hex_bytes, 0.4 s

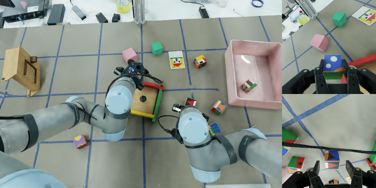R 179 728 247, 19 87 46, -92 0 39, 65. L -70 684 411, 5 69 72, 81 39 -44, 45. Camera 801, -4 91 41, 100 4 0

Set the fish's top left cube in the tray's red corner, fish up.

8008008008008008004247F78846EB7809B24FBF20
